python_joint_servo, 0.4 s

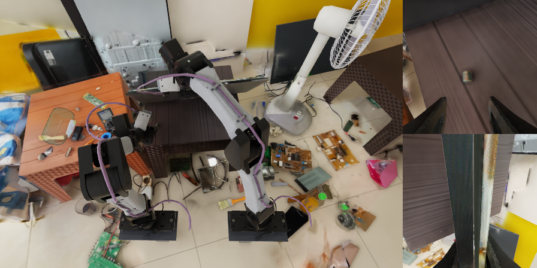R joints 37 117 130 -73 17 -65, 414 52 247, 57 6 -82, 81 11 57, 18. L joints 17 89 35 9 29 26, 371 227 38, 72 -28 -63, -36 -93 1, 41. Camera -145 -20 828, 52 3 -85, 1 -100 -3
right.servo_j([0.652, 2.042, 2.276, -1.274, 0.299, -1.133])
right.gripper.move(0.018)
left.servo_j([0.294, 1.562, 0.608, 0.154, 0.502, 0.446])
left.gripper.move(0.041)

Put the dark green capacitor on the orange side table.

right.servo_j([0.653, 2.043, 2.279, -1.255, 0.300, -1.130])
right.gripper.move(0.006)
left.servo_j([0.226, 1.690, 0.633, 0.290, 0.422, 0.367])
left.gripper.move(0.036)
